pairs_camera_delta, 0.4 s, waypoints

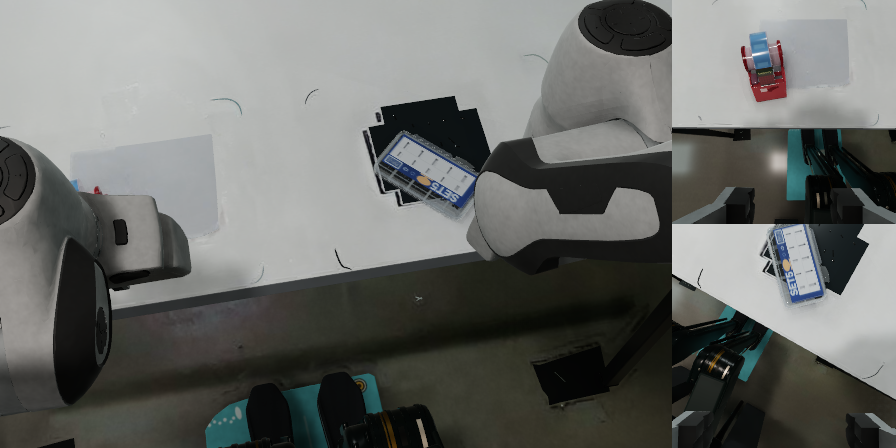R 210 -8 852, 0 48 88, 78 -55 30, 78. L -232 57 790, -4 29 95, 98 -16 9, 41. Camera 905, 0 -49 -87

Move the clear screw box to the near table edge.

R: position x=-21 y=-19 z=+65 rotation rx=-0.3 ry=-3.8 rz=-6.8 | L: position x=+1 y=-1 z=+8 rotation rx=-0.6 ry=-0.3 rz=+0.0 grip=+1
